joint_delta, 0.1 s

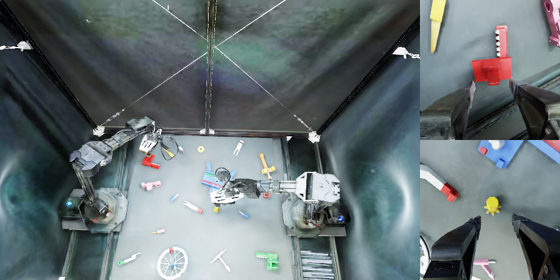R joints -12 9 27 16 40 54, 34 -69 64, -13 26 -96, 23 -93 -29, 36. L joints 58 15 13 -4 76 78, 284 283 76, -27 9 -96, -91 31 28, 44. Camera -202 5 1269, 43 -2 -90, 2 -100 3

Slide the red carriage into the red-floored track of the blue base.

R500500500500500500501 L504501505502499506499
